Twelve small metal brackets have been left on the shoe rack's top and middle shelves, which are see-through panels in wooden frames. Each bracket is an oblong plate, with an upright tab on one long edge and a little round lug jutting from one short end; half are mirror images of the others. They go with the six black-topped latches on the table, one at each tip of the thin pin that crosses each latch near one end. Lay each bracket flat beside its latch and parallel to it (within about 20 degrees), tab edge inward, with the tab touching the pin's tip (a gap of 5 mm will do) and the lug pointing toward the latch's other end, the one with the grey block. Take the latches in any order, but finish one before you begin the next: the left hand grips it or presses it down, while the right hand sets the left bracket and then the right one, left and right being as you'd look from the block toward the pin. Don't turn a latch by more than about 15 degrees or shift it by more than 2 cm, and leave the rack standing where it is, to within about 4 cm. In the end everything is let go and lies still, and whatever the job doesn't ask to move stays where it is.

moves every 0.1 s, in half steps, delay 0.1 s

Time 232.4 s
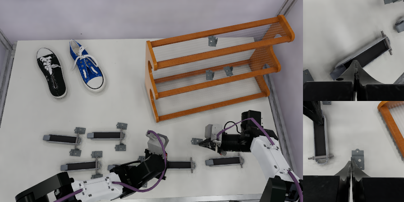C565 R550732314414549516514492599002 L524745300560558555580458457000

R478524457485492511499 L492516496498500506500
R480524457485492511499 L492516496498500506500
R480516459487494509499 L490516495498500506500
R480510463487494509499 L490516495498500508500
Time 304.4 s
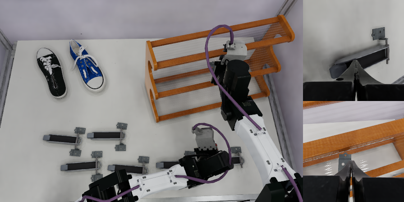C565 R563691374504532595600500496003 L570746305547567558584447493000

R496512500 L492516494
R496512500 L492516496
R498510502 L492516496
R500510502 L492516494
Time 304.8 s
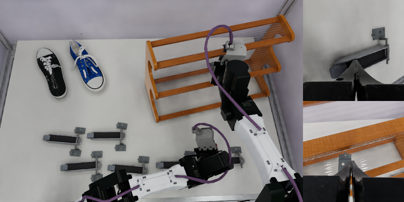C565 R563691374504533594600500496003 L570746305547567558584447493000

R500510502 L492516494
R500510502 L492516494
R500510502 L492516494
R500508500 L492516494
R500506500 L492516496
L492516494
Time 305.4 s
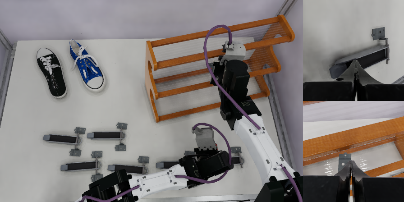C565 R562692374503534594600500496003 L570746305547567558584447493000

L492516494
R499502480500494500498 L492516496
R498504462500490500498 L492516496
R507506440500476500498 L492516494
R514490431506466502498 L492516494
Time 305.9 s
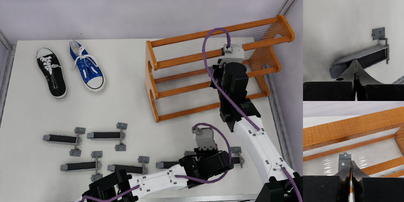C565 R563696371503537593600499498003 L570746305547567558584447493000

R530484430512458503498 L492516494
R544490432514454503498 L492516494
R527496447512456501498 L492516496
R520512459512454499498 L492516494
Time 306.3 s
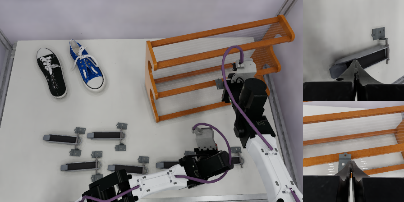C565 R571698361490536593599500510003 L570746305547567558584447493000

R518520465512454497498 L492516494
R520526467514456497498 L492516496
R530532470512462497498 L492516496
R525532475514462499498 L492516494
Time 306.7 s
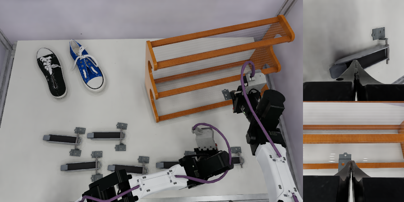C565 R578706355477536590597499525003 L570746305547567558584447493000

R525540477512462499498 L492516494
R515536483510468499498 L492516494
R517544479506472500498 L492516496
R517546477506472500498 L492516496
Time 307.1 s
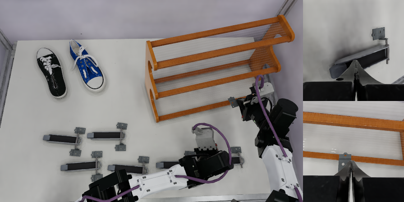C565 R585714352469535588594498534003 L570746305547567558584447493000

R525554475506472500498 L492516494
R521548477504476502498 L492516494
R517550477504476502498 L492516494
R515550477506474504498 L492516494
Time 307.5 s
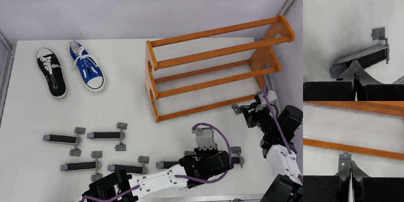C565 R591723349463537585591499540003 L570746305547567558584447493000

R521558473506476504498 L492516494
R520564471506478506498 L492516496
R507556474508478506498 L492516496
R497540480510478507498 L492516494
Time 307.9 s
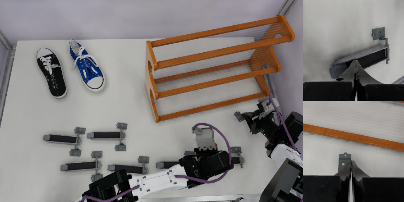C565 R596734346458537582589500546003 L570746305547567558584447493000

R493518488510482505498 L492516494
R489512489510486505498 L492516496
R488510491510490505498 L492516496
R488516491506490506498 L492516494
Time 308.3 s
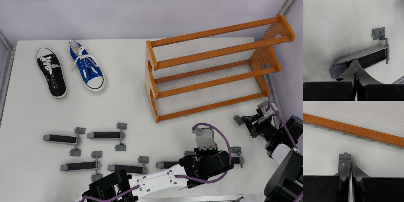C565 R596739345454536581587499550003 L570746305547567558584447493000

R488516491504492508498 L492516494
R490510491504492508498 L492516494
R490508491506492506498 L492516496
R490510491506492508498 L492516494
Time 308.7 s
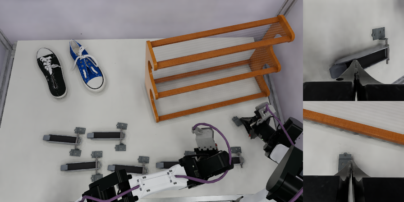C565 R596742345453536581586498551003 L570746305547567558584447493000

R491514489504494508498 L492516494
R491508489504494508498 L492516494
R489500489504494508498 L492516494
R491496489502494508498 L492516494
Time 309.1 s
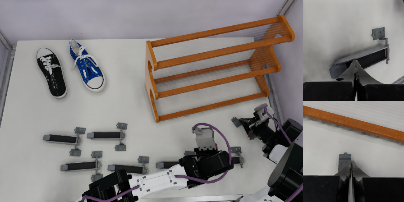C565 R596745345453535581586498551003 L570746305547567558584447493000

R489496489502494508498 L492516494
R489496489499494510498 L492516494
R489496489499494510498 L492516496
R491498489500494508498 L492516494
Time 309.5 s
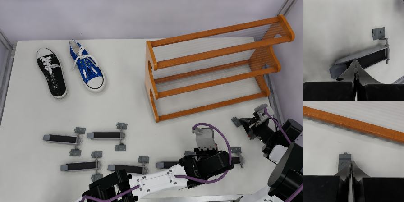C565 R596744345452534581586497551003 L570746305547567558584447493000

R490500491500496508498 L492516494
R492502494498496506498 L492516494
R494502496 L492516494
R496504498 L492516494
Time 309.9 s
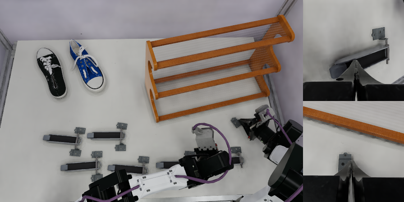C565 R595744344450532580585500553003 L570746305547567558584447493000

L492516496
L492516496
R504498502 L492516494
R504498502 L492516494
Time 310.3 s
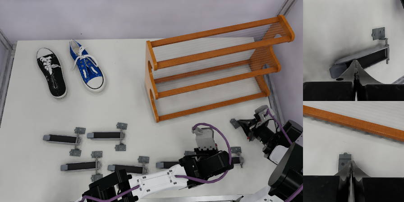C565 R595745344449532579584502554003 L570746305547567558584447493000

R504498504 L492516494
R504496504 L492516496
R504496504 L492516494
R504496504 L492516494
R504496504 L492516496
R504496504502502498515 L492516494
R504496504502502498515 L492516494
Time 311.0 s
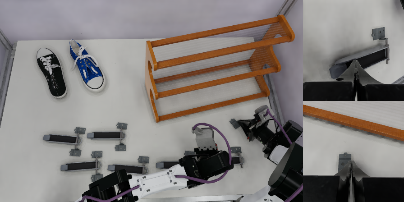C565 R595745344449533579584502554003 L570746305547567558584447493000

R504498504502502498514 L492516494
R504498504 L492516496
R504498502 L492516494
L492516494
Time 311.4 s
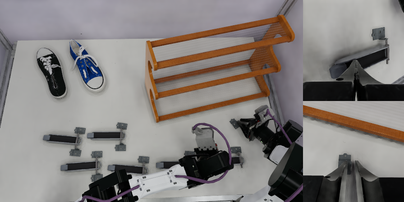C565 R595744344449532580584501554017 L570746305547567558584447493000

L492516494
R504492492 L492516496
R509486484 L492516496
R513472477 L492516494
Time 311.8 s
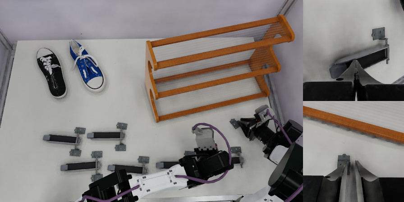C565 R595744344449532580584500554017 L570746305547567558584447493000

R513460475 L492516494
R509454476494504502532 L492516494
R507456480488508503532 L492516494
R505470486480518505523 L492516494
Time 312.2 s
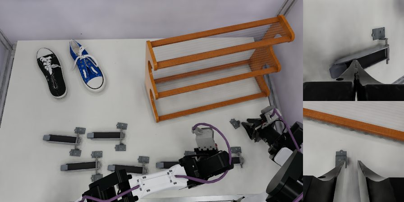C565 R599739342453533582586500550036 L570746305547567558584447493000

R508484492474528505500 L492516494
R512494499472540506500 L492516496
R514498503469546508500 L492516494
R510502505471550508500 L492516494
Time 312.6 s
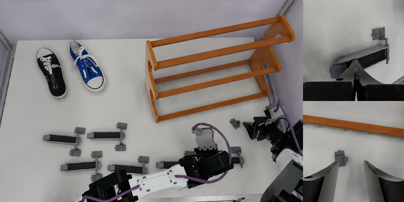C565 R601735341463539584592504539048 L570746305547567558584447493000

R510504505471554508500 L492516494
R508510500471556508500 L492516496
R508514496474558507500 L492516494
R506516492474560507500 L492516494
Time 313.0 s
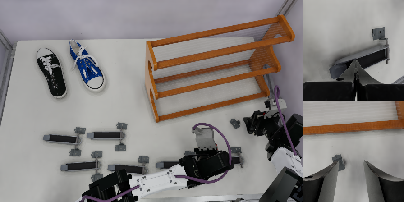C565 R602733344480548586598509518048 L570746305547567558584447493000

R507520490472560506500 L492516496
R505518488474562507500 L492516494
R507518486474562505500 L492516496
R511510489478564503500 L492516494
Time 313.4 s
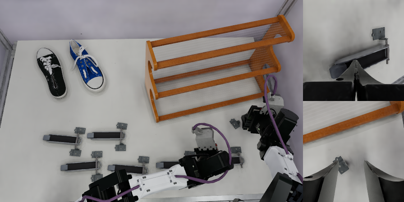C565 R601735344499557582599512492048 L570746305547567558584447493000

R515504491480564501500 L492516494
R516496495484564499500 L492516494
R516494495484564497500 L492516494
R510498493484564497500 L492516494
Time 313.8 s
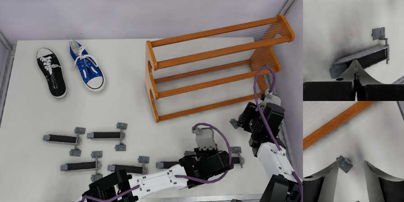C565 R600737344518565574594512467048 L570746305547567558584447493000

R507506488482564497500 L492516494
R503516486480566499500 L492516494
R501520484478566499500 L492516494
R503518486480564499500 L492516494
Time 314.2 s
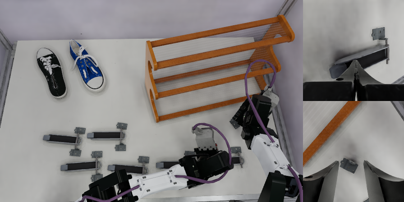C565 R598736345535570563582510444048 L570746305547567558584447493000

R505516486482562497500 L492516496
R509516482484556493500 L492516494
R511518479486550491500 L492516494
R513518475488536491500 L492516496
